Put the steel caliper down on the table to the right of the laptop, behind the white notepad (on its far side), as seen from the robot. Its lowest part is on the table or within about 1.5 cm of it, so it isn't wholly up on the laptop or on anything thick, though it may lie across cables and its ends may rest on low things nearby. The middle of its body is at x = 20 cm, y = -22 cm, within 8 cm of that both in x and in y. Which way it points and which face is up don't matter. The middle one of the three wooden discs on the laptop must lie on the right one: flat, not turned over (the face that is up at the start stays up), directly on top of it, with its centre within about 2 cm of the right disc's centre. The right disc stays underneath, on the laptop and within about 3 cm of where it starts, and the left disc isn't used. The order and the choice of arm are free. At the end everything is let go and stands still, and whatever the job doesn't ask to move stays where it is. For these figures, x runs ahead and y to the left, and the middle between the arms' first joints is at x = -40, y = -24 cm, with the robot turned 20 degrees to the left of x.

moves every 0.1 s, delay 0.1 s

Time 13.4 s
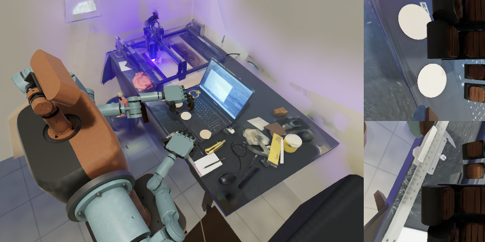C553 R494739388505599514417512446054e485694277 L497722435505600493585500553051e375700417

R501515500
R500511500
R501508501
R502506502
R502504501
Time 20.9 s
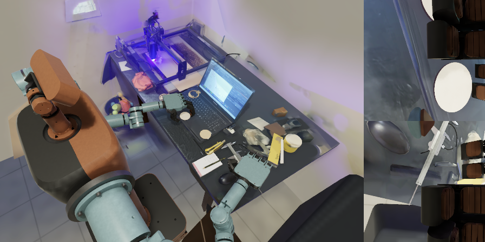C553 R564710343504599511409508459052e523685229 L495736433505600492579501561071e379702397

L485501496
L489501498
L495500499
hold
L501495500
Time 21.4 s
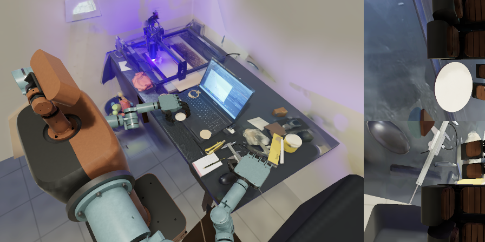C553 R564710343504599511409508459052e523685229 L490736432504600492579501561072e374703396

L501490500
L500491501503501498500
L500493501506501495500
L499499501511502489500e507498476
L498505501514504485500
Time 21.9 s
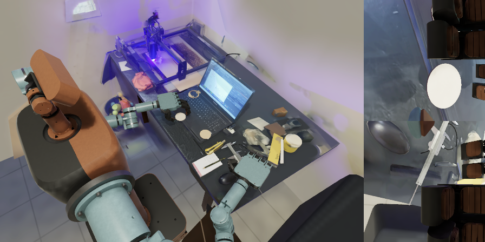C553 R564710343504599511409508459052e523685229 L490732433514599503580487558072e374703395

L498506500514504485500
L498506502515504485500
L499511501509503490500
L500513502504501495500e520496506
L501506500e514497499
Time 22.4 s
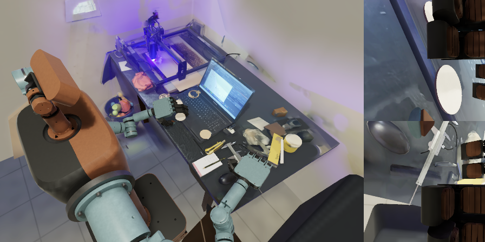C553 R564710343504599511409508459052e523685229 L489738433535591522578458547072e380702393

L501501501
hold
hold
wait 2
L503501504500500500486
L507501508500500500486
